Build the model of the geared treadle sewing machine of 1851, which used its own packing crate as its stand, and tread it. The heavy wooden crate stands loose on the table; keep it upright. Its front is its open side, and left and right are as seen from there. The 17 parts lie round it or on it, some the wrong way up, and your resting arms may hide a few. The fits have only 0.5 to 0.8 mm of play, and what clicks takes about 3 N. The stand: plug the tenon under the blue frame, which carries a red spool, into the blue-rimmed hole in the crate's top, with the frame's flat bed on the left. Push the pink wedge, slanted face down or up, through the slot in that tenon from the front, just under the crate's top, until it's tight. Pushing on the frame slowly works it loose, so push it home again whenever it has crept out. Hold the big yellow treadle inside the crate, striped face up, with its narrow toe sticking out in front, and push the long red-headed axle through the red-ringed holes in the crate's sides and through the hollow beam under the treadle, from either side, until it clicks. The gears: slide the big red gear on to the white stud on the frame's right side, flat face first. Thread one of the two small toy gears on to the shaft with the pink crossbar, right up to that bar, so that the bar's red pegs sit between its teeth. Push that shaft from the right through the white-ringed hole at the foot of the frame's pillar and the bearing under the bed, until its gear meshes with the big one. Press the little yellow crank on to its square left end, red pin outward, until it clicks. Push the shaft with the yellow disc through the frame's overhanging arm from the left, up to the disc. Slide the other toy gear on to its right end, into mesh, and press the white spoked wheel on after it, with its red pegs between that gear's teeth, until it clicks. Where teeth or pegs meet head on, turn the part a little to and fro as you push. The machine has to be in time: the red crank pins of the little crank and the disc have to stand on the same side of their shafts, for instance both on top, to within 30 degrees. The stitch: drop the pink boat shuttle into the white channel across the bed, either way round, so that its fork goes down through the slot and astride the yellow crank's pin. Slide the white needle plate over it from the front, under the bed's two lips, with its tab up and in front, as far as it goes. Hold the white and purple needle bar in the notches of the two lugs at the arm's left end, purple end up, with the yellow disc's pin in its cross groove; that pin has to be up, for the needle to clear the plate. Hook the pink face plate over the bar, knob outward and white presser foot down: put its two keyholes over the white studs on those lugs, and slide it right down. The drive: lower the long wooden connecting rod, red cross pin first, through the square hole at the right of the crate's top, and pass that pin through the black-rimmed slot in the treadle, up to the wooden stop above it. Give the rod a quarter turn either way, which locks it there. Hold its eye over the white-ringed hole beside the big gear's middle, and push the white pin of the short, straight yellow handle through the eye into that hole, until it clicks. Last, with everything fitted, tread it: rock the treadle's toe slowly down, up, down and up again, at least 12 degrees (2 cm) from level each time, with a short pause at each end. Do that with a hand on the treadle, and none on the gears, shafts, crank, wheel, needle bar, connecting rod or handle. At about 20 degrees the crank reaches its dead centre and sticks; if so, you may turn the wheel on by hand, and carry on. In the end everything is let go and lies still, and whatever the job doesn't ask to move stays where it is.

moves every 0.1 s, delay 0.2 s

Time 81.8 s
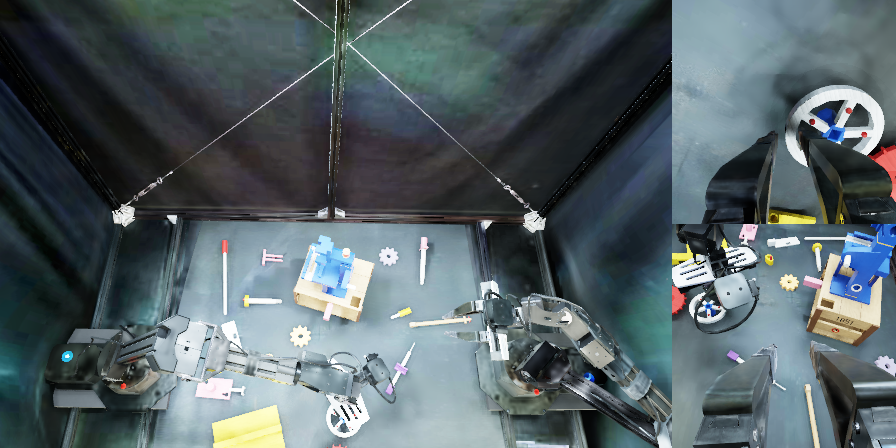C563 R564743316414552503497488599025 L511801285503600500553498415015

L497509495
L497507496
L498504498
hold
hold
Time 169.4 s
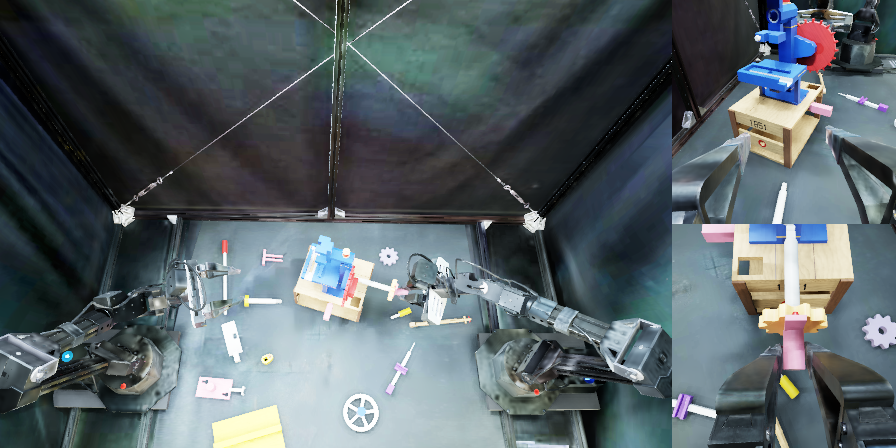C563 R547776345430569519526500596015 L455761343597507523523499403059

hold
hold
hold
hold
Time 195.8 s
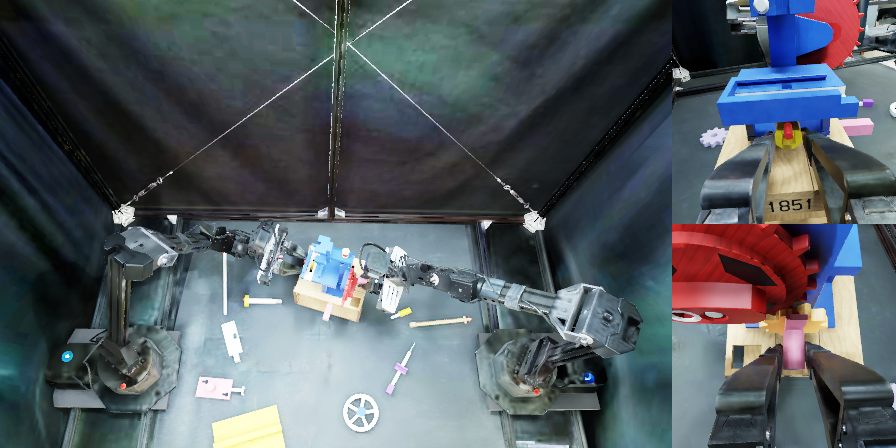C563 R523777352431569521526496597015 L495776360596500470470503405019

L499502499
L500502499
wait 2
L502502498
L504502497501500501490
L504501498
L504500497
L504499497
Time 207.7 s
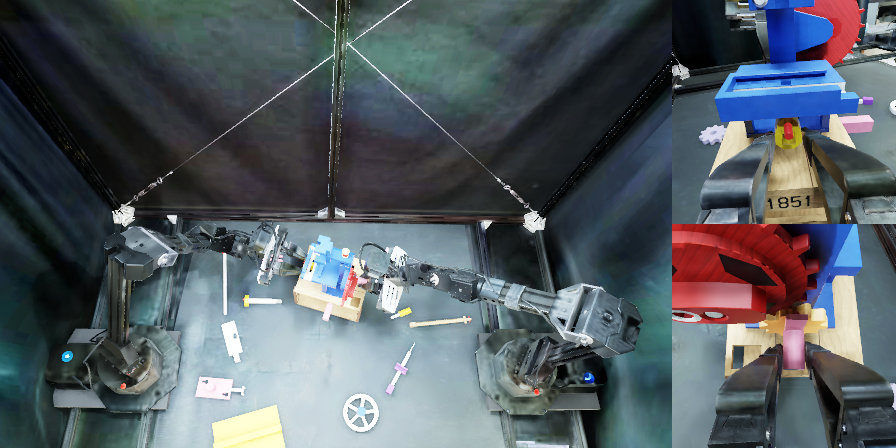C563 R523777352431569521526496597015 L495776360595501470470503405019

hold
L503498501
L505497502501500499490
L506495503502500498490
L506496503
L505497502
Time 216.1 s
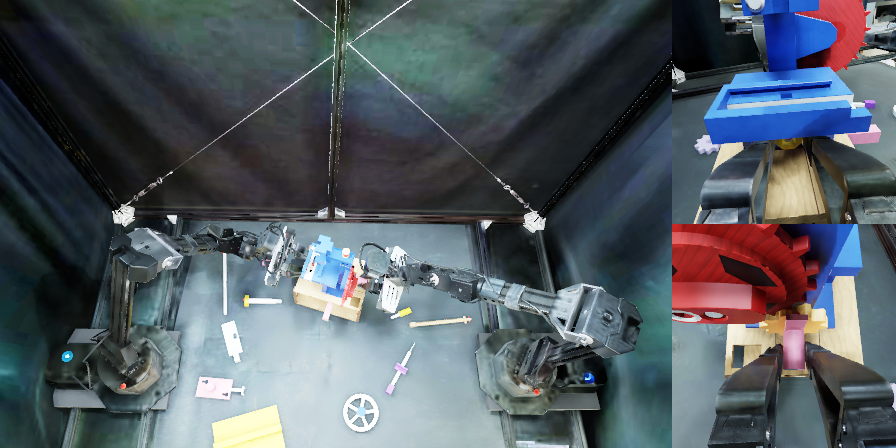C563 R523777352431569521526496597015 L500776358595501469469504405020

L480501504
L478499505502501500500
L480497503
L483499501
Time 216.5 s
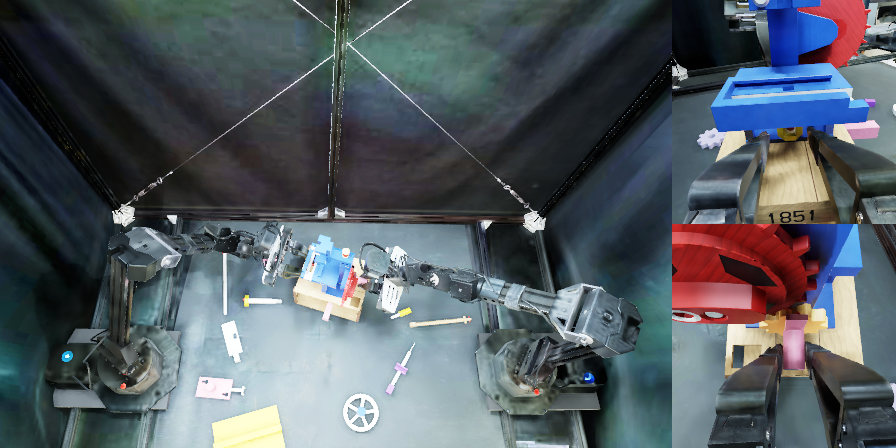C563 R523777352431569521526496597015 L497776360595501470470503405029

L485501500
L486503501
L487503502
L487503502
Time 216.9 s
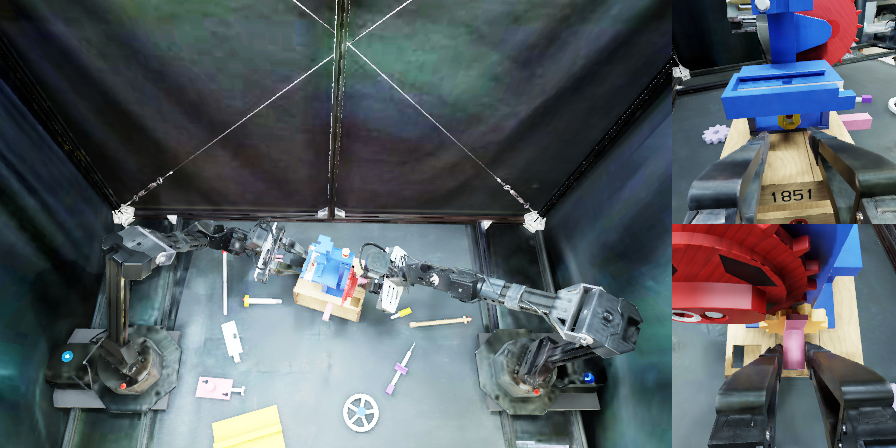C563 R523777352431569521526496597015 L493776361595501470470504405029

L488504501
L491504500
L493503499
L494503498
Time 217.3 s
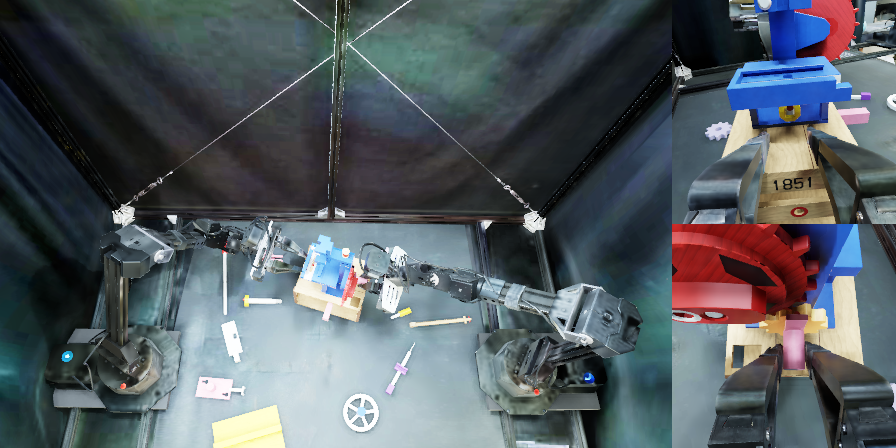C563 R523777352431569521526496597015 L491776362595501470470505405029

L494503499
L494503499
L494503499
L496502499
L498501499
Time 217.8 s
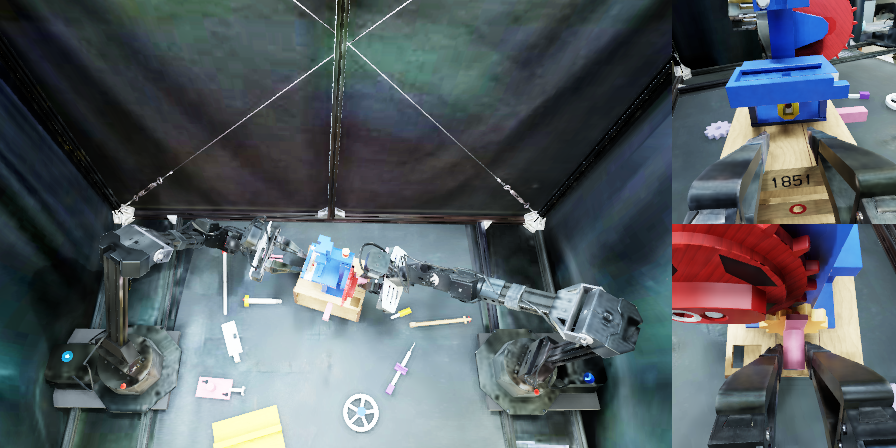C563 R523777352431569521526496597015 L490776362595501469469505405029

hold
hold
hold
hold
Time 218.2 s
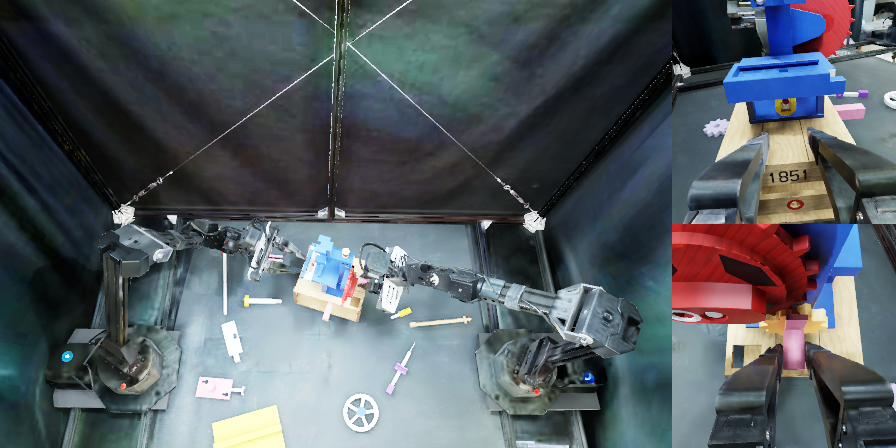C563 R523777352431569521526496597015 L489777362595501469469505405029

R503501498499500500514
R506502495498500499514
R511502495499500499510
R515502496
R516502498
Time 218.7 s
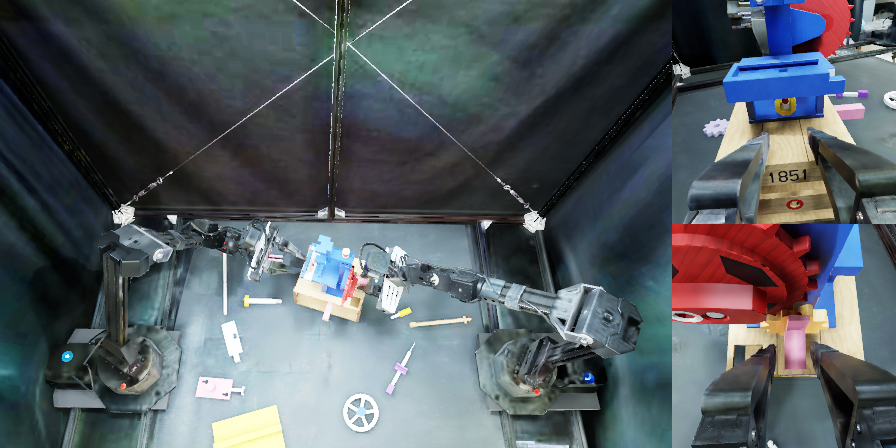C563 R523777351431569521526497597026 L489777362595501469469505405029

R516502500499501499500
R513502500
R512501498500501500500
R512502495
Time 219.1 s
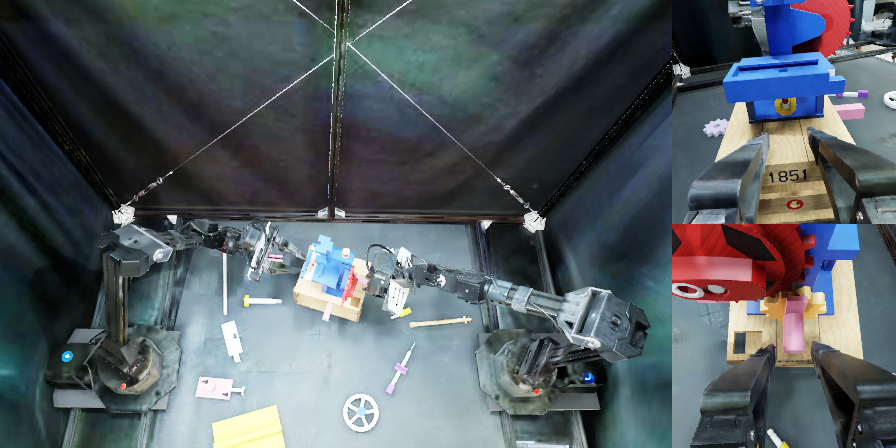C563 R527776351431569521526498596027 L489777362595501469469505405029

R511501494501499500500
R509502495
R507502497
R505503498
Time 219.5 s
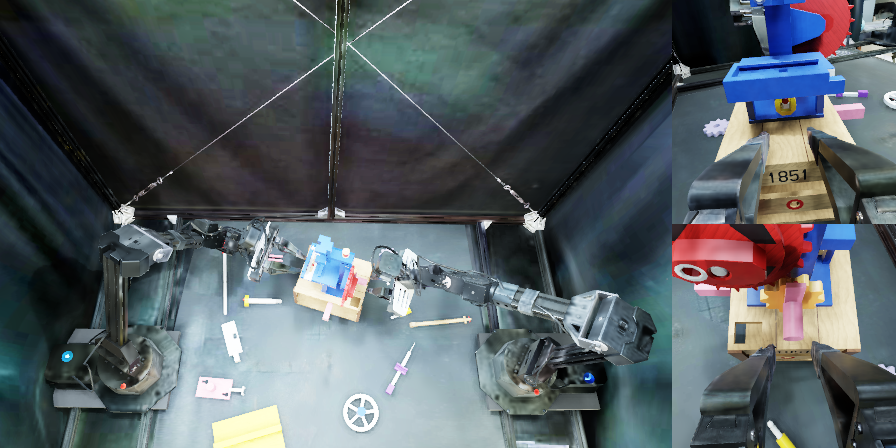C563 R529776350430568521526497596027 L489777362595501469469505405029

R505503499
R505503499
R505503499
R504503499
R502502500
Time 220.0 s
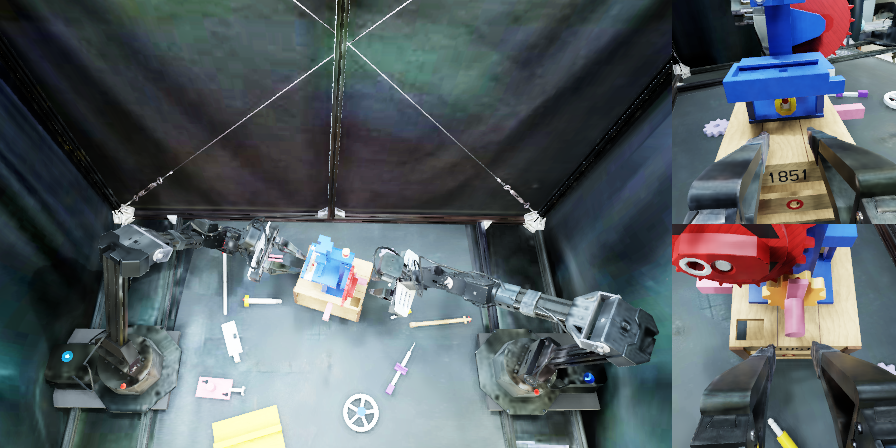C563 R530776349430568521526497597027 L489777362595501469469505405029

hold
hold
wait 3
L482496494493498508520
L464492487487495515520
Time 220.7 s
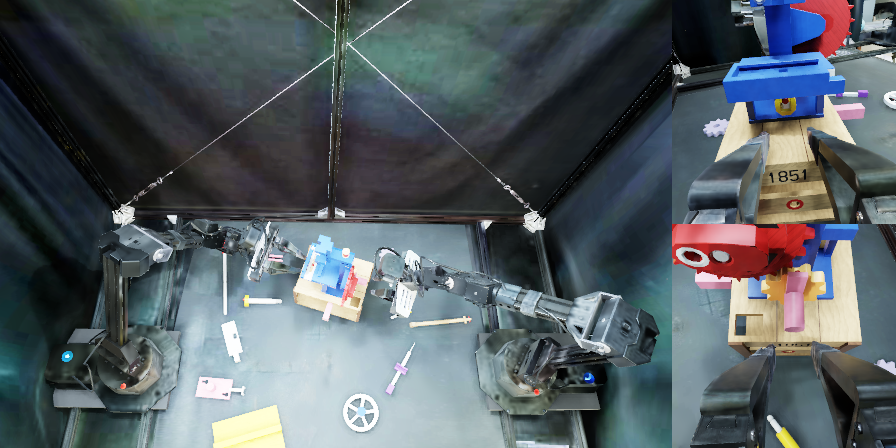C563 R531777349431569521526497597027 L489777362595501469469505405029

L449491482482490523511
L444495475480486527500
L445514478488485527500
L447533483496485526500
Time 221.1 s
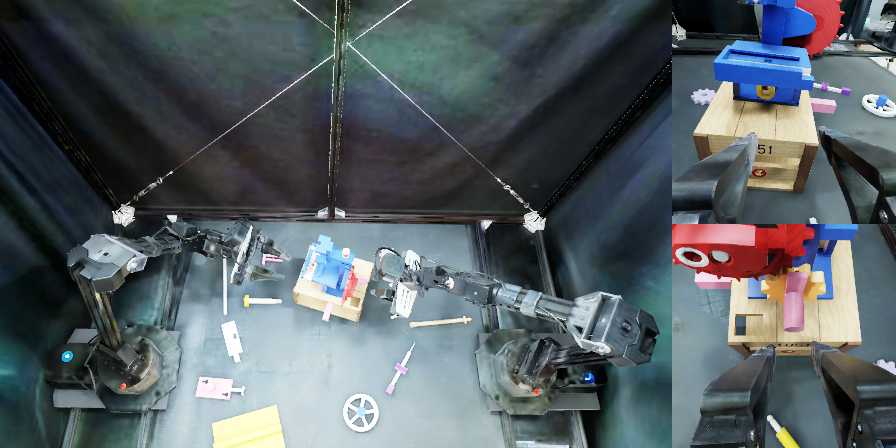C563 R531777349431569521526497597027 L477774357596515476479482404048

L450548490503489523500
L453554494508493521500
L457554492511498519500
L459554489511500518500
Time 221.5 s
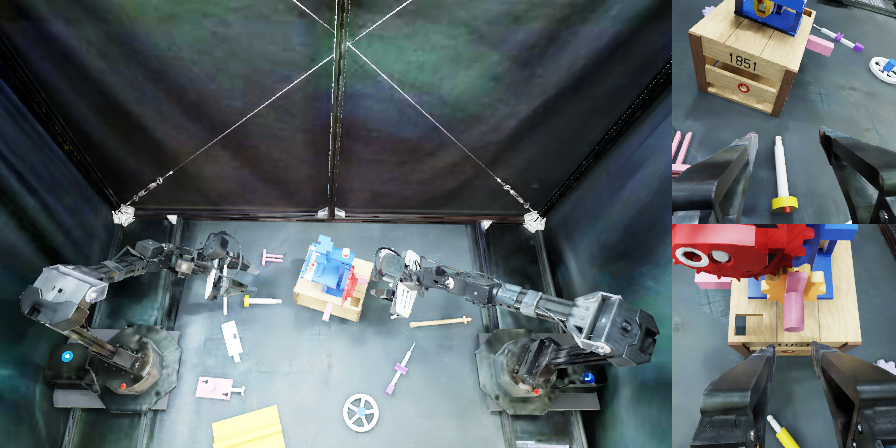C563 R531777349431569521526497597027 L459784352590542491501476403048

L469537486514502512500
L478522486516503507500
L489510490510502503500
L495506494
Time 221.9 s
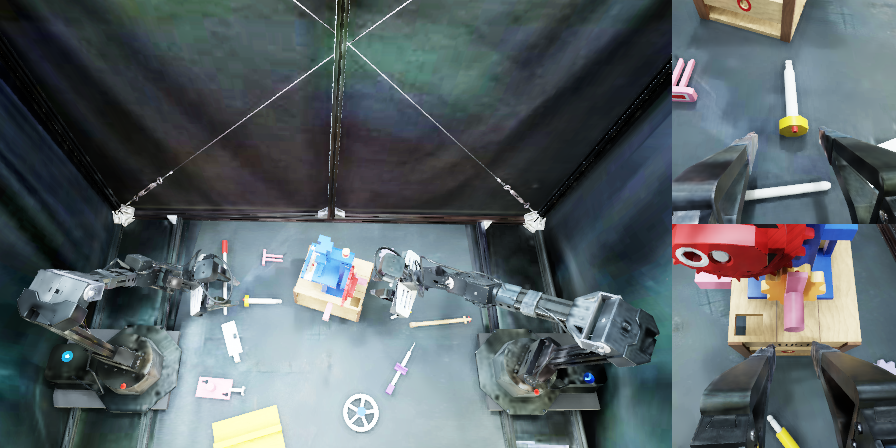C563 R531777349431569521526497597027 L446798349581558500503496400048

L498504497
L499504498
L499504497
L499504497
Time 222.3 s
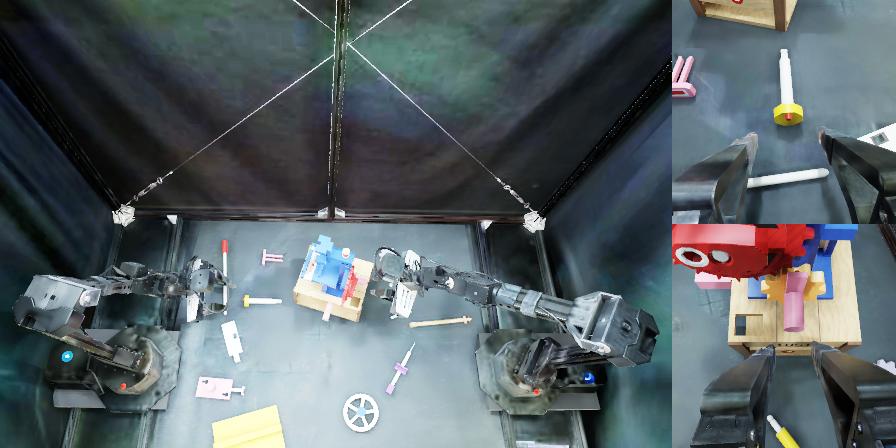C563 R531777349431569521526497597027 L444799347581559504502503400048

L499504497
L499503499
hold
hold
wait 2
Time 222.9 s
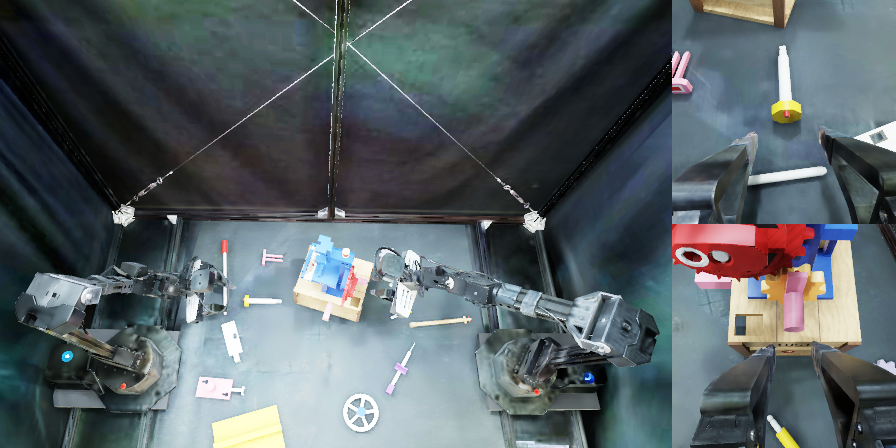C563 R531777349431569521526497597027 L444800347580559503503501400048

L508505499
L514508500499501499500
L516509500
L515507502500502499500
L513505504
L512504504
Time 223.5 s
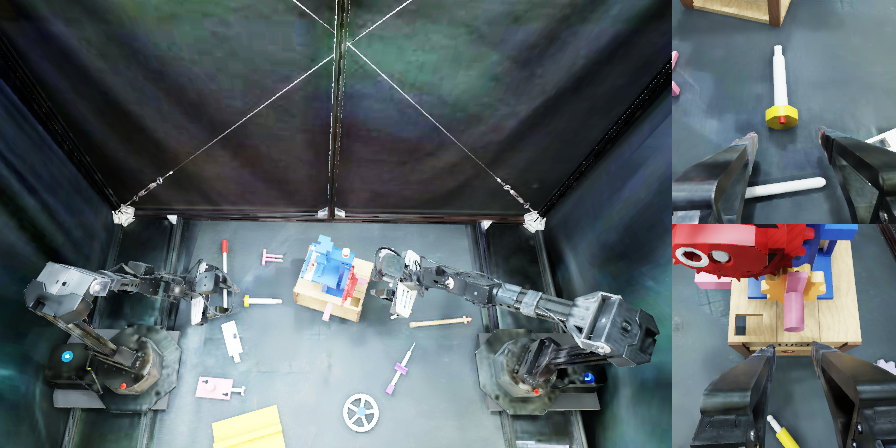C563 R531777349431569521526497597027 L447803346581559501502499400048

L510502504
L509502504
L508503503
L509503503501499499500
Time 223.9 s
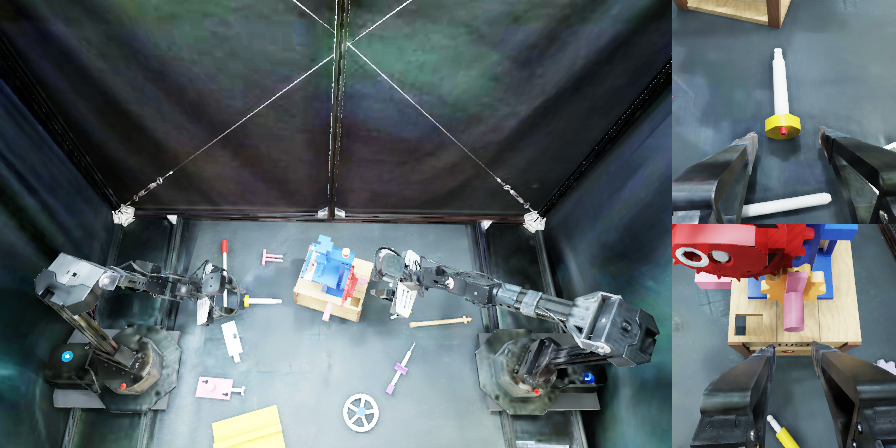C563 R531777349431569521526497597027 L450805346581559501501499400048

L508502503
L506500502
L505499502
L504498502
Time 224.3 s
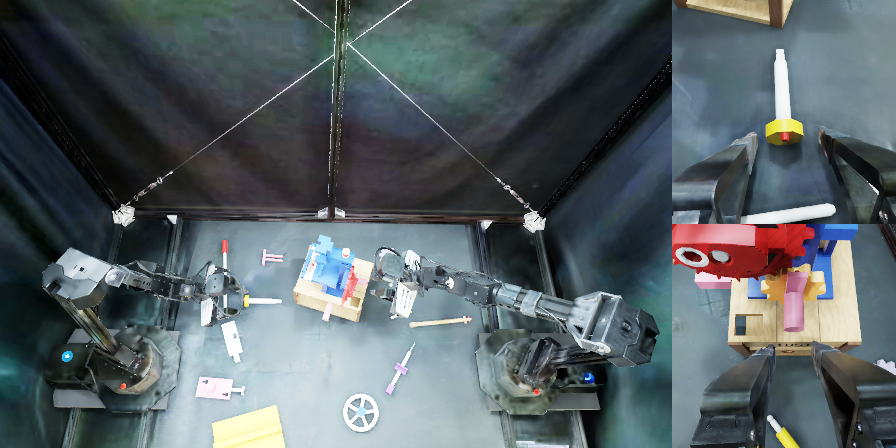C563 R531777349431569521526497597027 L451807347581559502503499400048

L504498502
L503498502
L504498502
L503498501
L502498501
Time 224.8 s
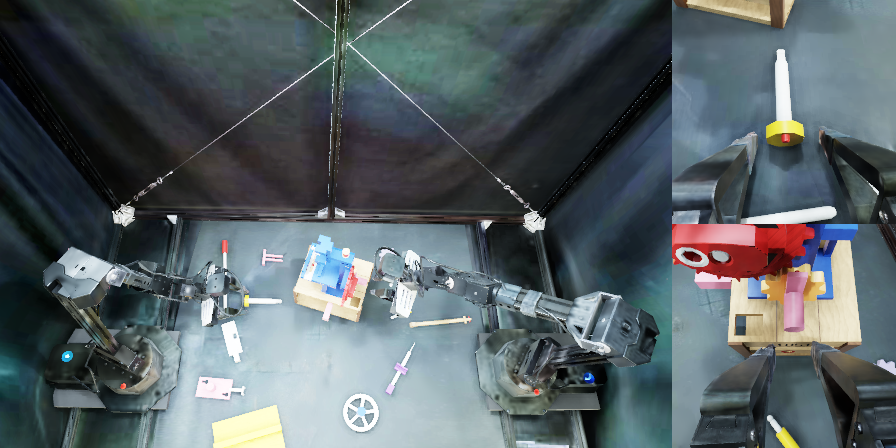C563 R531777349431569521526497597027 L452807347581559502503499400048

hold
hold
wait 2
L500499500500500500469
L500500500500500500469
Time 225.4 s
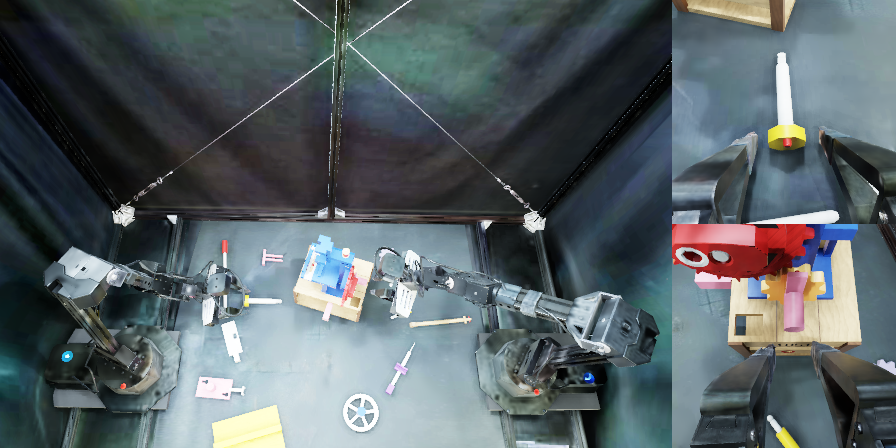C563 R531777349431569521526497597027 L452807347581558502502500400048

L500500500500500500482
L500500500500500500491
L500500500500500500491
L500500500500500500491
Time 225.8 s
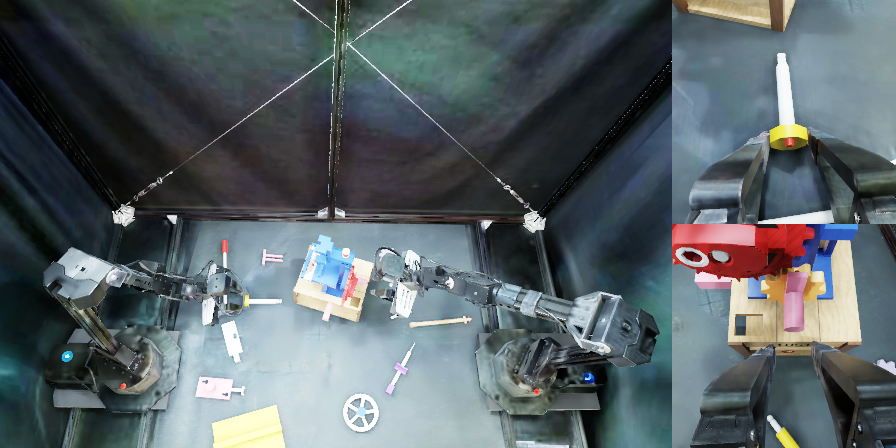C563 R531777349431569521526497597027 L452807347581558502502500400027

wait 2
L502484501500501499490
L504468501500501498490
L507449508500502496490
L509439513501503495490
L511434518502505495490
L512434522503506495490
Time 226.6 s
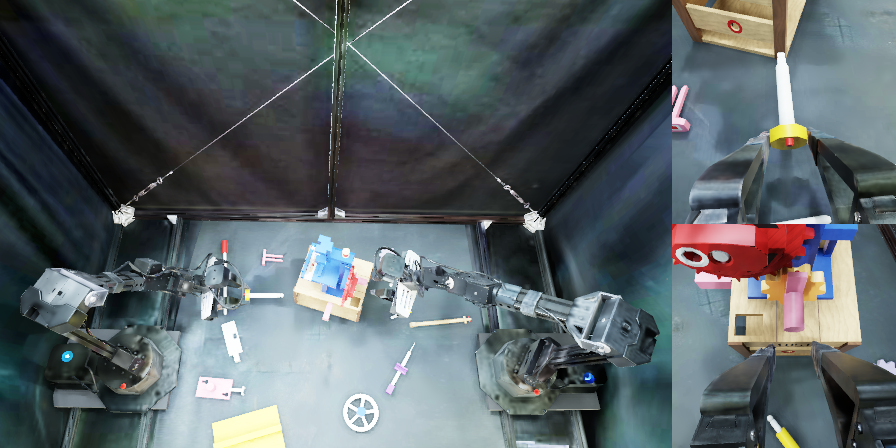C563 R531777349431569521526497597027 L455794348583556500501498400027

L513438526502509496490
L514441529500510497490
L515441533500512497490
L517442534500514498490
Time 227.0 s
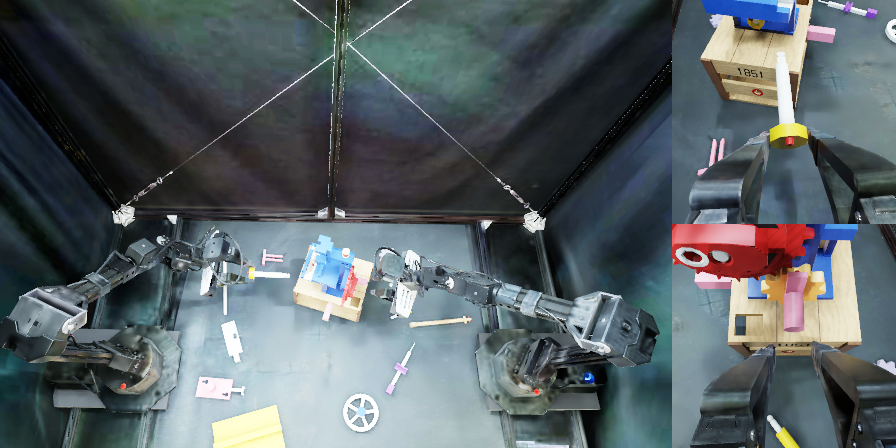C563 R531777349431569521526497597027 L460772355586551492492499400027

L528449525500514500490
L539456514501513501490
L544471502502509500490
L542482495502505498490
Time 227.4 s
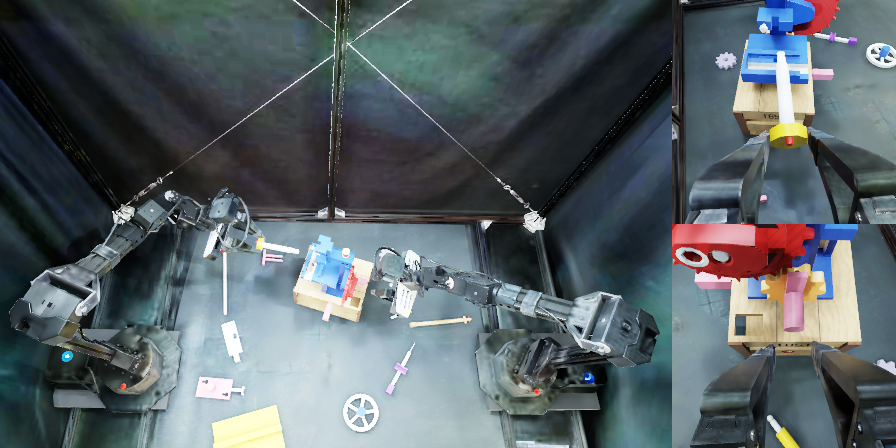C563 R531777349431569521526497597027 L467753365584550478476498403027

L526491498
L512494503
L504495505
L502495505
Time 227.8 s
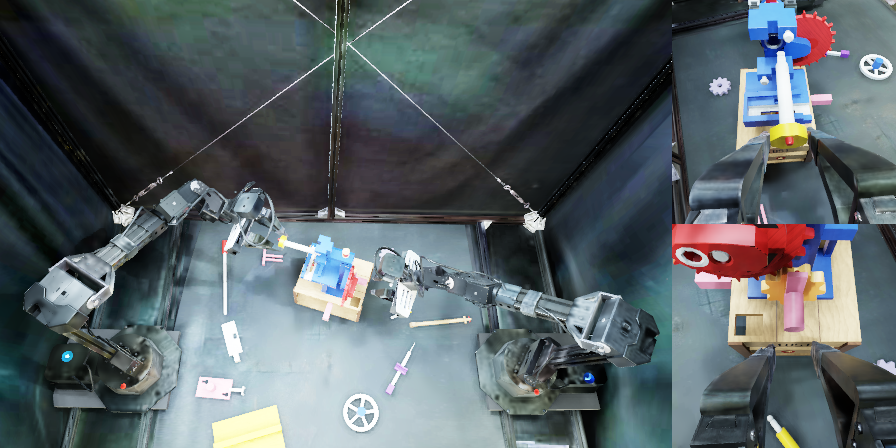C563 R531777349431569521526497597027 L479748363582550472468500405027

L502495505
L502496505
L502497504
L501499503
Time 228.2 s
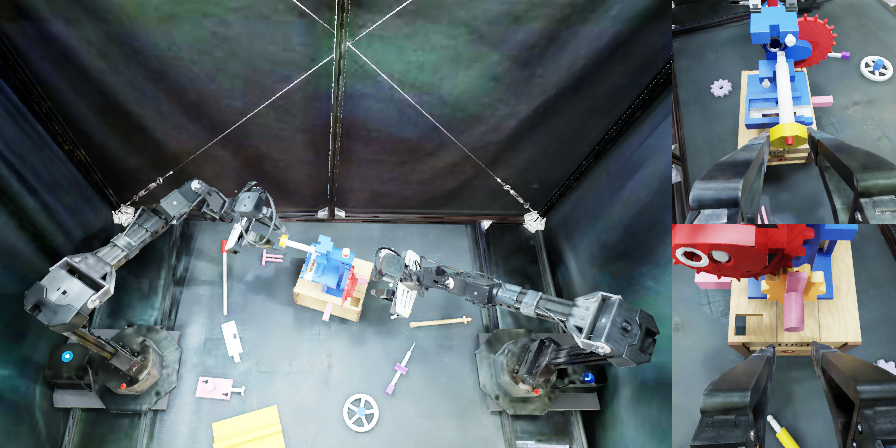C563 R531777349431569521526497597027 L479747363582550473469500405027

L500499501
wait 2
L502500501500501501490
L505501501
L505502501
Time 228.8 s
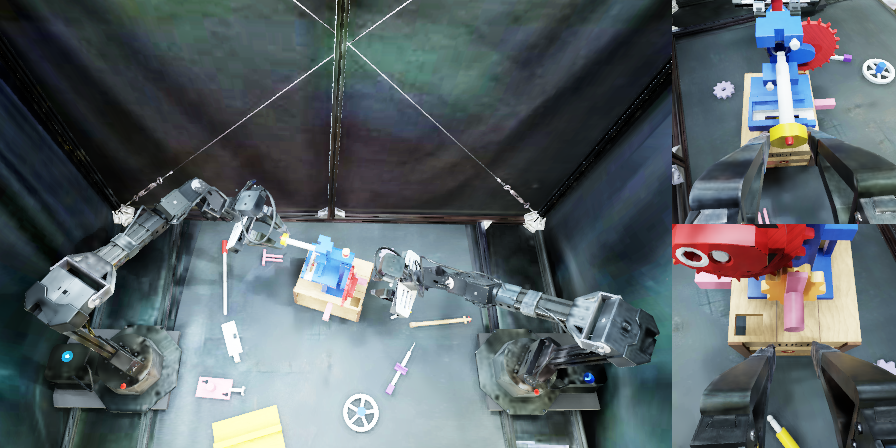C563 R531777349431569521526497597027 L480747364583549473469500405027

L503503499
L502501498
L502501497
L502501497
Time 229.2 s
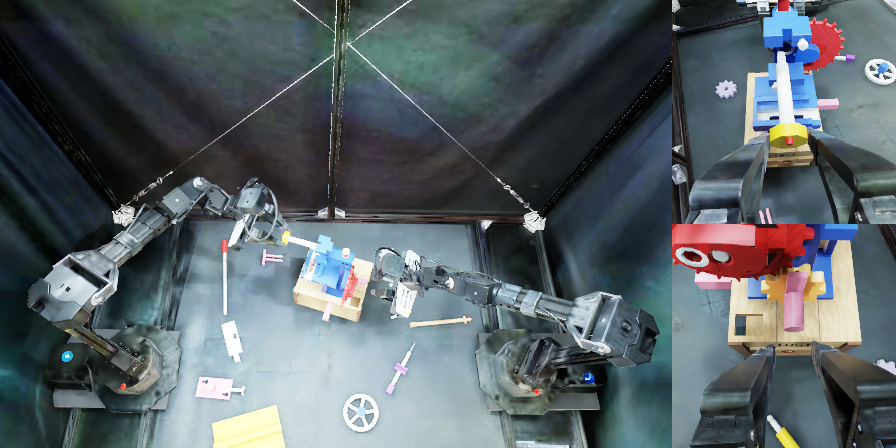C563 R531777349431569521526497597027 L481747365583550473470499405027

L502501497
L501500497
hold
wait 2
L501499499
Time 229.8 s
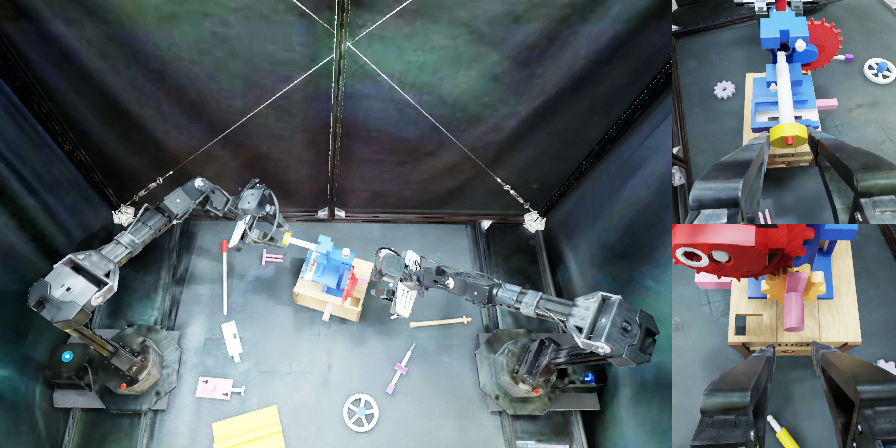C563 R531777349431569521526497597027 L481747364582550473469499405027

L501500500
L502499499
L502499499501501499490
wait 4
L502500500
L503500499
